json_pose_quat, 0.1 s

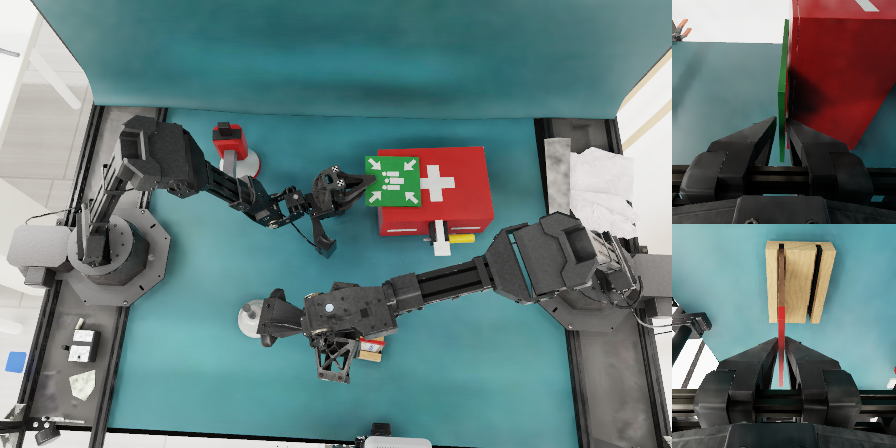R -151 -13 133, -3 -24 -97, 99 -11 0, 5. L 166 -36 94, 38 -92 1, 1 -1 -100, 5. Camera -254 9 988, 34 2 -94, 5 -100 0
{"right": {"position": [-0.151, -0.013, 0.133], "rotation": [0.082, 0.740, 0.661, -0.092], "gripper": 0.005}, "left": {"position": [0.166, -0.036, 0.094], "rotation": [0.138, -0.136, 0.690, -0.698], "gripper": 0.005}}

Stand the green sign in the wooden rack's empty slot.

{"right": {"gripper": 0.000}, "left": {"rotation": [0.138, -0.135, 0.690, -0.697], "gripper": 0.000}}
